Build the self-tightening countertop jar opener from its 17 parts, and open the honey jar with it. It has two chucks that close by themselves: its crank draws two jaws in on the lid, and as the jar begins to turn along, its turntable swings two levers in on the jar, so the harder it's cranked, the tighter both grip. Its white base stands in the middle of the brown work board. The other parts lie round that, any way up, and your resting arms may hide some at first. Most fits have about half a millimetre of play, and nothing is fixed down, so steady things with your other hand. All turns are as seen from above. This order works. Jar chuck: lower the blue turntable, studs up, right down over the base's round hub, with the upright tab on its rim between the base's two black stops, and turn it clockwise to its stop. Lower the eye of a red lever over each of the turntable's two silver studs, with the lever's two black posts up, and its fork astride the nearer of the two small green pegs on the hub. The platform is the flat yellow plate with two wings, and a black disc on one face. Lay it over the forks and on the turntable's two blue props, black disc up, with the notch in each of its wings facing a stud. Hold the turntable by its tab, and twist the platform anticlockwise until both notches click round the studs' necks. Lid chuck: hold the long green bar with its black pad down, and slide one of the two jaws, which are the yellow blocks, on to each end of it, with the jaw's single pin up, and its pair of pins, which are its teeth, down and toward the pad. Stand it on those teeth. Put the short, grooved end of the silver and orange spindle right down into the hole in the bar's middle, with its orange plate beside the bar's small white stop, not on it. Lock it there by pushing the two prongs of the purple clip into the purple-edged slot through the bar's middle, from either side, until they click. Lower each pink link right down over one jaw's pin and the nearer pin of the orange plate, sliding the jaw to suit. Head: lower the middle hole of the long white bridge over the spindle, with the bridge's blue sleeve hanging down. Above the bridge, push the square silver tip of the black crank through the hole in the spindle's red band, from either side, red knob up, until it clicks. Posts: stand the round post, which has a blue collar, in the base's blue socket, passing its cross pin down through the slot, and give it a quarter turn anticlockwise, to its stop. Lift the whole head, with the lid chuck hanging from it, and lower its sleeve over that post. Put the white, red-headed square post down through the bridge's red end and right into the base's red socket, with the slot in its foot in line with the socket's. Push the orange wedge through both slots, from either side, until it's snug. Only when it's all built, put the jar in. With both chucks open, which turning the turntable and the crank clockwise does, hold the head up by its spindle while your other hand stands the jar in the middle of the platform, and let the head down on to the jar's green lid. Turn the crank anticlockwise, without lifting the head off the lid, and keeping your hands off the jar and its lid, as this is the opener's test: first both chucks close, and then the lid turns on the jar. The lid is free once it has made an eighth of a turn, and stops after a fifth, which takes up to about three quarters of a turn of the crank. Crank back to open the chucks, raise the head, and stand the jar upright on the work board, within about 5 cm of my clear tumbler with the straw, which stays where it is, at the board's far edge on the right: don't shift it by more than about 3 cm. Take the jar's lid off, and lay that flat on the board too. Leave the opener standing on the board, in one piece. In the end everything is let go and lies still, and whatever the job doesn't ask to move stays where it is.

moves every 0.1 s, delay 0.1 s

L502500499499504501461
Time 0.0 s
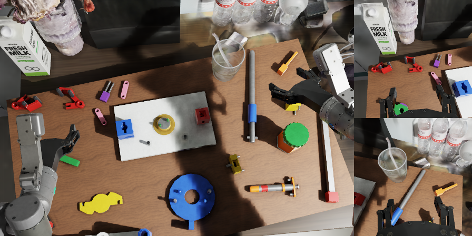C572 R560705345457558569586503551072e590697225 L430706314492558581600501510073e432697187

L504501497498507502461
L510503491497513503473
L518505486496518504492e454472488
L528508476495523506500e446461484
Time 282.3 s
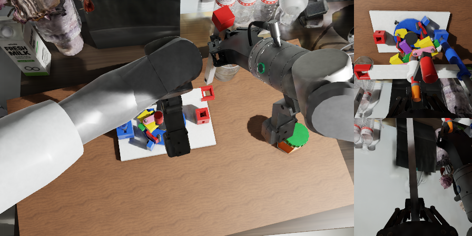C572 R515638333462568562416502446014e615599270 L488688328491596526404498473016e440595258

R504493501497471499490
R504494501497471500490
R505494501497470500490
R504496500497468499490
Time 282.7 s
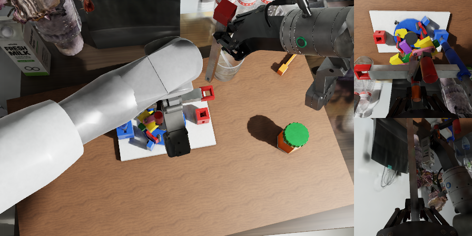C572 R515635333441570541446503416014e620606268 L488688328491596526404498473016e440595258

R505497499497464498490
R506500498497459497490
R509505497497456495490e474484521
R513512497497459494490e471485523
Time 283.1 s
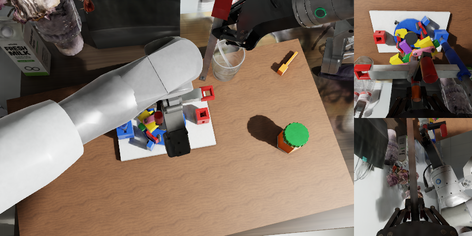C572 R513632333429569516479502402014e617606271 L488688328491596526404498473016e440595258

R514518498497463493490e470488524
R511523501498480495490e481496515
R504523504499496498490
R501513501
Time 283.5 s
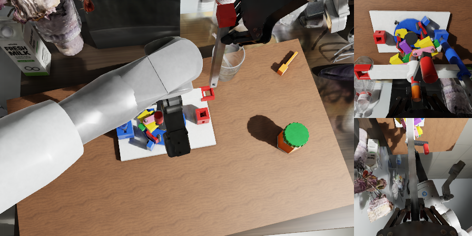C572 R516638332433573488518501402014e609602277 L488688328491596526404498473016e440595258

R501506501
R501502501
hold
hold
hold
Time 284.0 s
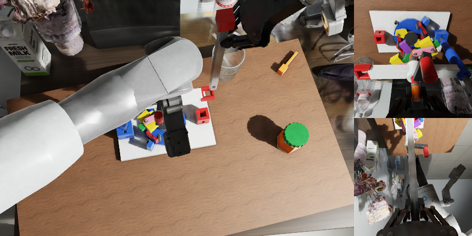C572 R516640332433573488519500402014e609603278 L488688328491596526404498473016e440595258

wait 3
L500498500
L500496499
L500496500
hold
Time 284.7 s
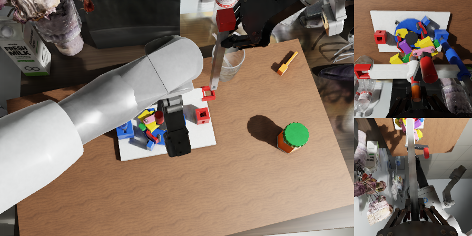C572 R516640332433573488518500402014e609603278 L488687328491596526404499473016e440595258

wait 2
L500500498
L502500496
L502500496
hold
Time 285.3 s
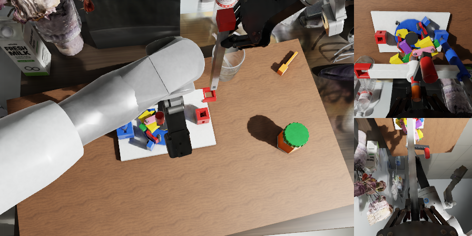C572 R516640332433573488518500402014e609603278 L489687328491596526404499473016e440594258

hold
hold
L502501498
L504500498
L504500498
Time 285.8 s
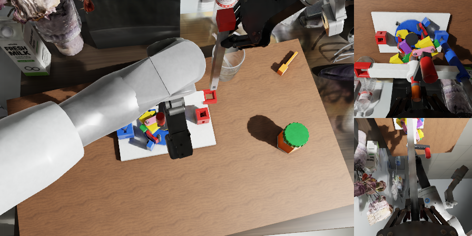C572 R516640332433573488518500402014e609603278 L489687327491596526404498473016e440594258

L503500499
L502500499
L502500499
L502500500
L502500500
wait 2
L500501501
L498501503
L497502504
L495503505
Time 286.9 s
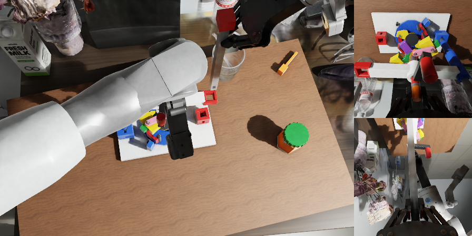C572 R516640332433573488518500402014e609603278 L489687327491596526404498473016e440594258

L496503503
L496502501
L497501501
L497501501
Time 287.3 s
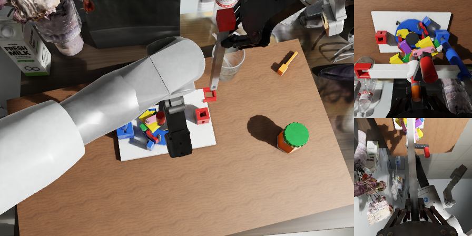C572 R516640332433573488518500402014e609603278 L489687328492596526404499473016e440595258

L497501501
L497501500
L497501500
L497501500
L498501500
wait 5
R498501499499500501490
R495501498
R494502497500500501490
R495500497
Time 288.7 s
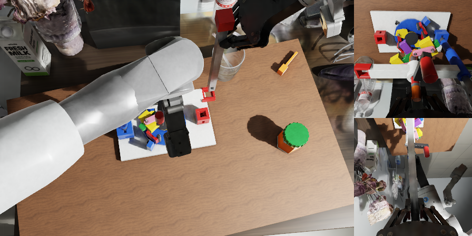C572 R516641332432573488518500402014e609603278 L489687328491596526404499473016e440595258

R498502498
R499504499
R499505499e500494497
R499505498e500493497
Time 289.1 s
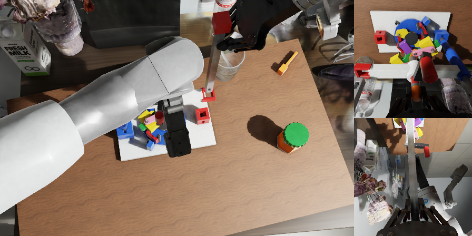C572 R515642332432572487518500402014e609604278 L489687328491596526404499473016e440595258

R500505499
R499504498
R499504499
R500504499
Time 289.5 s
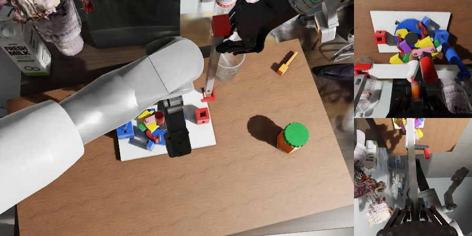C572 R515643332432572488518500402014e609602277 L489687328491596526404499473016e440595258

R500505499
R500507499
R500507499e500495498
R500507499e499494498
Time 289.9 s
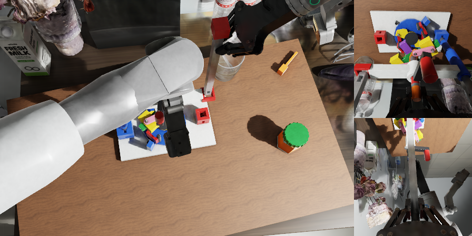C572 R515646332432572487518500402014e610603277 L488687328491596526404499473016e440595258

R499506499
R498504499
R499505499
R499506499
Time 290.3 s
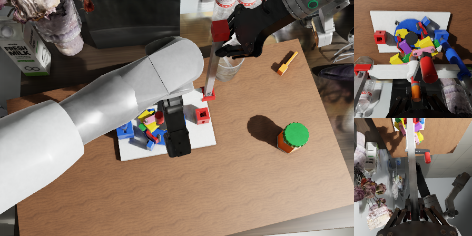C572 R515648332432572488518500402014e609602277 L488687328491596526404498473016e440595258

R499506499
R499506500
R499506500
R499505500
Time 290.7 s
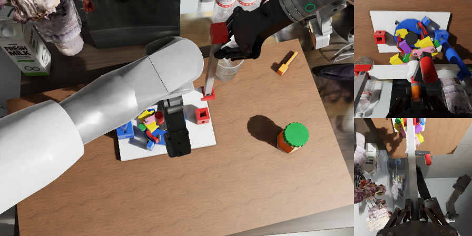C572 R515650332432572488518500402014e609602277 L488687328491596526404498473016e440595258

R499506499
R499507499e499495499
R500507499e499495499
R500503499
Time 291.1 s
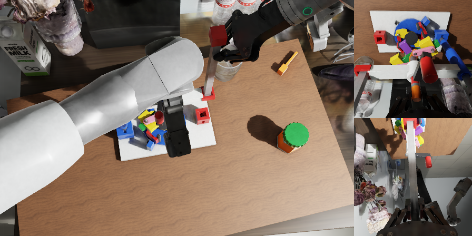C572 R515652332432572487518500402014e609602277 L488687328491596526404498473016e440595258

R499503499
R499505499
R499507499
R500508499
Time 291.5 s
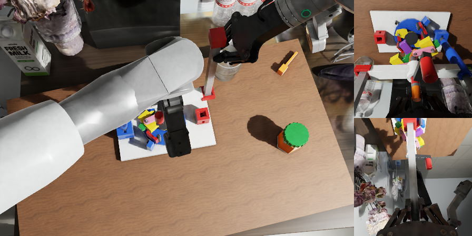C572 R514654332432572488518500402014e609602277 L488687328491596526404498473016e440595258

R500507499
R500507499
R500505499
R500505499
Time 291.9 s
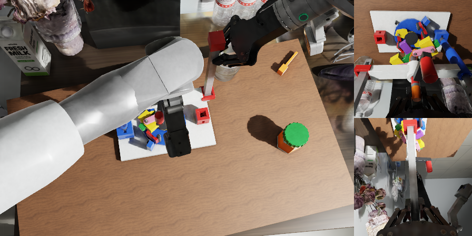C572 R514656332432572487518500402014e609603277 L488687328491596526404498473016e440595258

R500506499
R500508499e499497499
R500508499e498496499
R499506499
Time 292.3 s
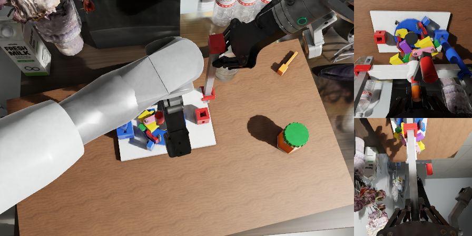C572 R515659332432572487518500402014e609603278 L488687328491596526404498473016e440595258

R499505499
R499506499
R499508499
R500508499
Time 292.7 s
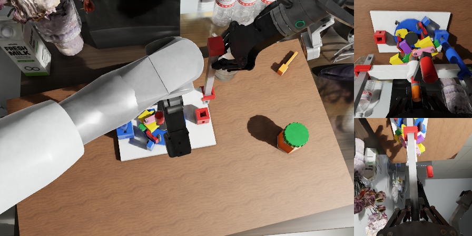C572 R514660332432572488518500402014e609603278 L488687328491596526404499473016e440595258

R500507499
R500507499
R500507499
R500505499
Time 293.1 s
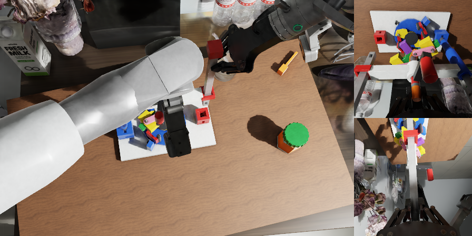C572 R514663332432572487518500402014e609604278 L488687328491596526404498473016e440595258

R500505499
R500506499
R500508499
R500508499
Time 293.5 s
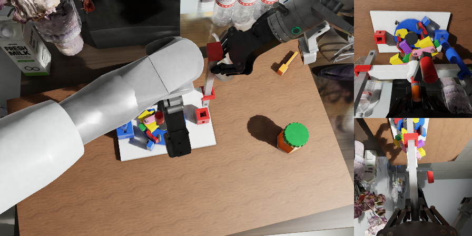C572 R514665332432572487518500402014e609604278 L488687328491596526404498473016e440595258

R500507499
R500507499
R500507499
R500508499
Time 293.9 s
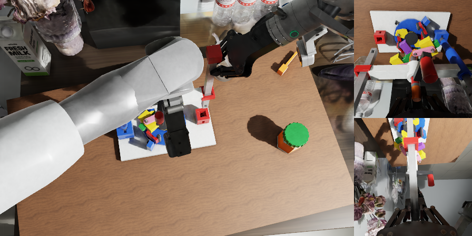C572 R514668332432572487518500402014e609605279 L488687328491596526404498473016e440595258

R500507499
R500505499
R500505499
R500506499
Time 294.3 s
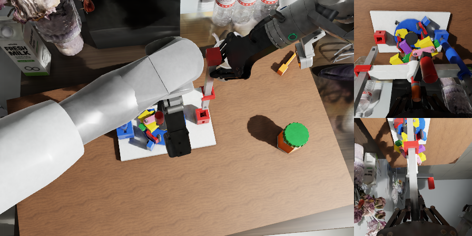C572 R514670332432572487518500402014e609606279 L488687328491596526404498473016e440595258

R500507499
R500507499
R500507499
R500508499
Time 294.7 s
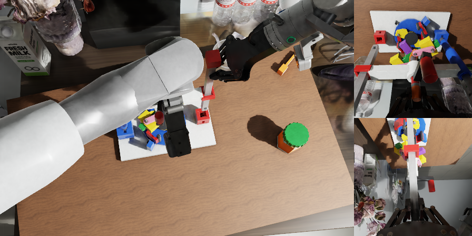C572 R514672332432572487518500402014e609606279 L488687328491596526404498473016e440595258

R500508499
R500507498
R499507498
R499507499
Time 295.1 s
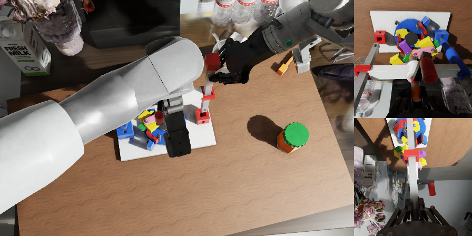C572 R514675332432572488518500402014e609607280 L488687328491596526404498473016e440595258

R500507499
R500507499
R500505499
R499505499
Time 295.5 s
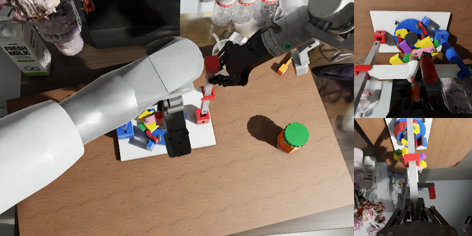C572 R514677332432572487518500402014e609608280 L488687328491596526404498473016e440595258

R499506499
R499507499
R499505499
R499502499
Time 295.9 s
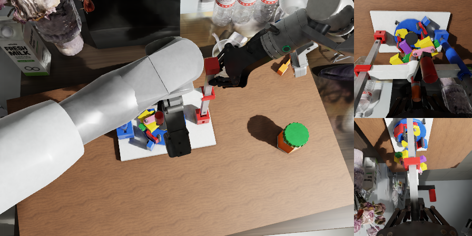C572 R514679332432572488518500402014e609609280 L488687328491596526404498473016e440595258

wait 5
R500501500
R500502501500500501490
R500504501
R501506500
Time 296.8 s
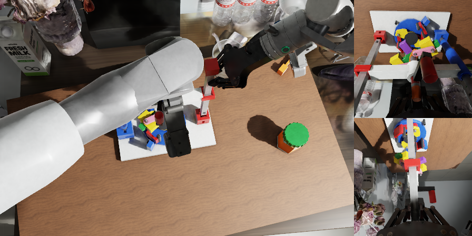C572 R514680332432572487518500402014e608609281 L488687328491596526404498473016e440595258

R500504500
R500504500
R500504500
R500504500
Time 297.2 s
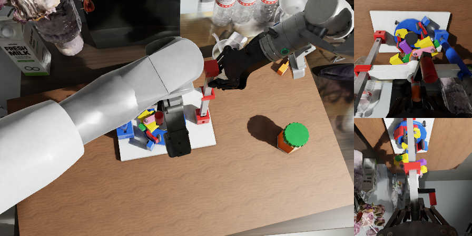C572 R514682332432572487518500402014e608610281 L488687328491596526404498473016e440595258

R500504500
R500506500
R500507500
R500506500
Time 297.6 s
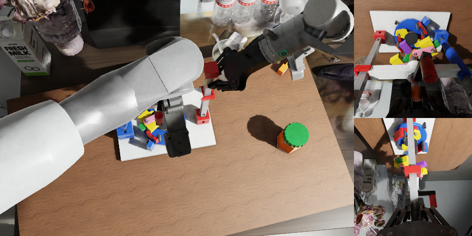C572 R514684332431572487518500402014e608610281 L488687328491596526404498473016e440595258

R500506500
R500507500
R500506500
R500506500
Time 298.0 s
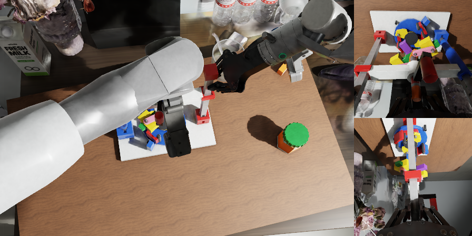C572 R514686332431572487518500402014e608611282 L488687328491596526404498473016e440595258

R500506500
R500506500
R500506500
R500507500
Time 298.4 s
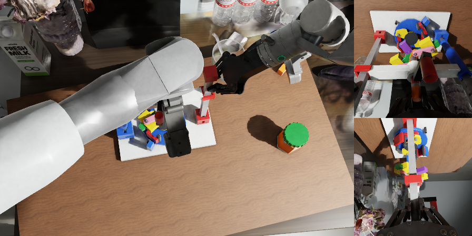C572 R514688332431572487518500402014e608612282 L488687328491596526404498473016e440595258

R500506500
R500506499
R500507499
R500506500
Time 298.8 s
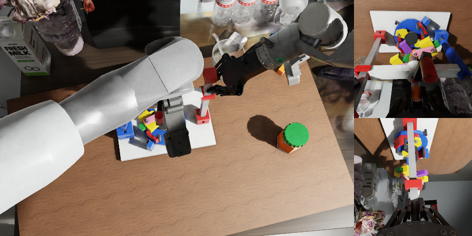C572 R514690332431572488518500402014e607613282 L488687328491596526404498473016e440595258

R500504500
R500500500
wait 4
R501500500
hold
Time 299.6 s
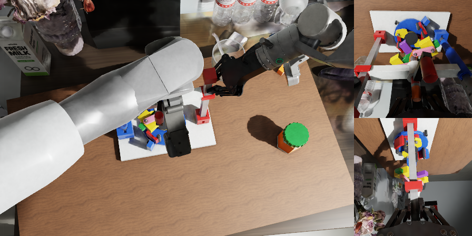C572 R514691332431572487518500402014e607613283 L488687328491596526404498473016e440595258

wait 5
R501500500500500500518
R501500500500500500518
R500500500500500501515
hold
hold
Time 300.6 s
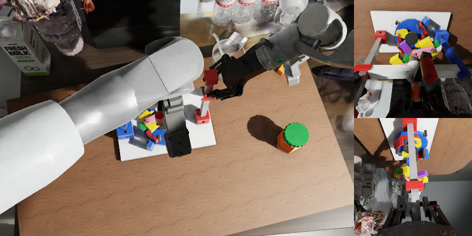C572 R515691332431572487518500402030e607613282 L489687328491596526404499473016e440595258

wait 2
R506494501
R512488502
R515484504498506499500
R515484504494511497500
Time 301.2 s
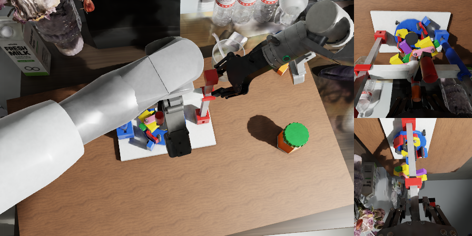C572 R518688333431571487517499401030e609612281 L489687328491596526404499473016e440595258

R512488503488519496500
R510492503485525496500
R510497502484526496500e512504490
R510499502483526497500e510506492
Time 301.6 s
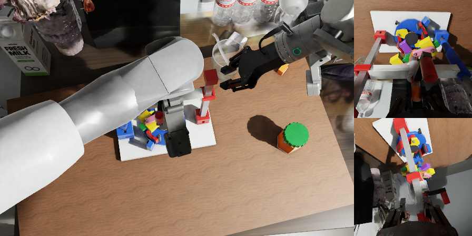C572 R523684335433574495485480403030e614611277 L489687328491596526404499473016e440595258

R508501502483527499500
R509503503483527499500
R510505503483526499500
R510506503483526500500
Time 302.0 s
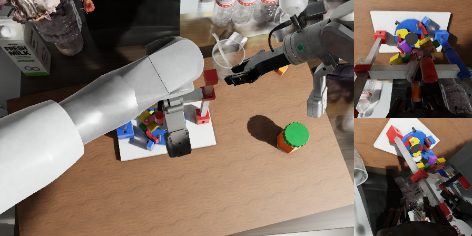C572 R527685337435576503448459425030e617613274 L489687328491596526404499473016e440595258

R510508503483527501500
R510509503484527502500
R511511503484527503500
R511511504484527503500
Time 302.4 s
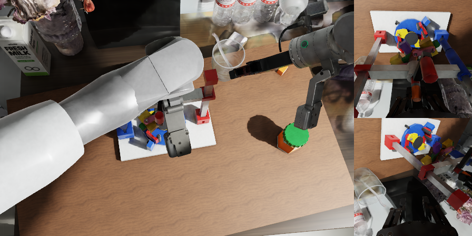C572 R531687339436576511426443465030e620615272 L489687328491596526404499473016e440595258

R511510504485527504500
R511511504485527505500e510511490
R512512503486528506500e511514489
R510513503486528508500
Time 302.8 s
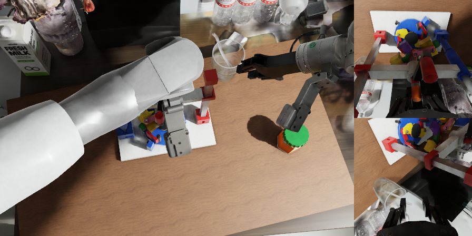C572 R535691342437575520425435511030e623617269 L489687328491596526404499473016e440595258

R510513503487527508500
R511515503487528508500
R510515502488528509500
R510516502489528510500
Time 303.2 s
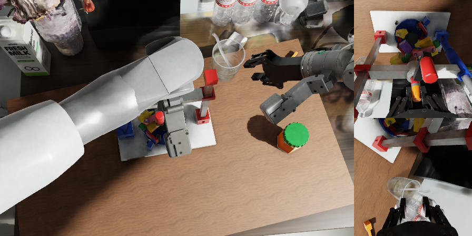C572 R539696345439572533447433552030e627620265 L489687328491596526404499473016e440595258

R506511499494516506500
R502506496498503501500
R499501498
hold
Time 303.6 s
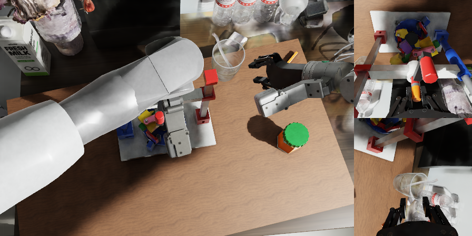C572 R541699345441571539464434566030e628622262 L489687328491596526404499473016e440595258

hold
R504507502496512505500
R508512505493525510500
R511516503492529511500
R510516502492528512500
R509516504494528512500
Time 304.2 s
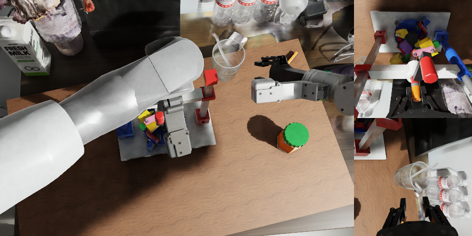C572 R545703348448568552498438579030e630624261 L489687328491596526404499473016e440595258

R510517504495529512500
R509518502496529512500
R507517502497528512500
R506518502498528512500e494518509
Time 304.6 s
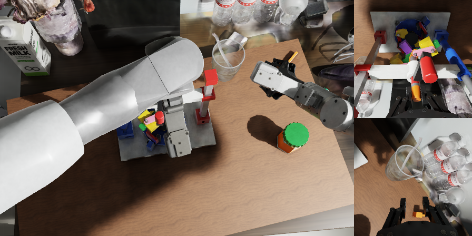C572 R550708351461563566539446575030e629627261 L489687328491596526404499473016e440595258

R507518503499528512500e492521512
R507521502499528513500
R506520503500529512500
R507519504502529511500
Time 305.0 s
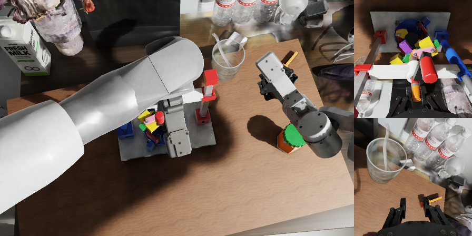C572 R554715354481559578576458550030e626634266 L489687328491596526404499473016e440595258

R505519504503529512500
R507521504503529512500
R506520505504529511500e473536515
R507521505505530510500e470539513
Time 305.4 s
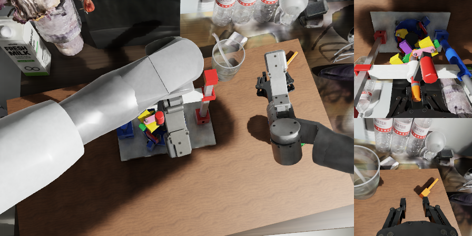C572 R559722357511554583597474503030e615645275 L489687328491596526404499473016e440595258

R506523504505530510500
R506524505506530510500
R507523506507530509500
R506516509507525506500
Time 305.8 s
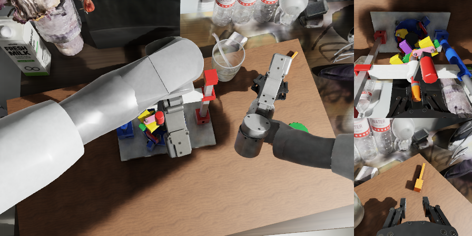C572 R563733357540554574590491458030e600656282 L489687328491596526404499473016e440595258

R505503518509520502500
R507507514505512501500
R507508512503504500500
R507506505e493500502
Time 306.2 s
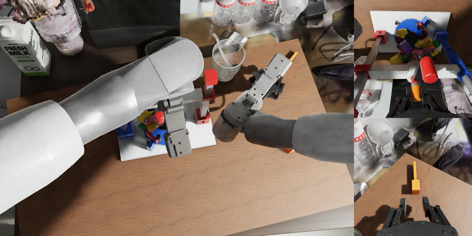C572 R565737362555550567578500437030e583653290 L489687328491596526404499473016e440595258

R500503500e494496503
R497498503
R499498502
hold
